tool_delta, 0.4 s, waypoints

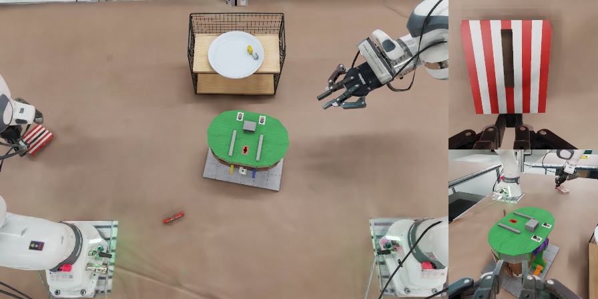R 254 785 408, -82 50 -28, -33 -1 94, 23. L -746 1027 349, -23 92 -31, 81 0 -58, 13. Camera 1065, -3 95 32, 100 3 0

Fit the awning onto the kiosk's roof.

R500500500500500500501 L459584329496506492487
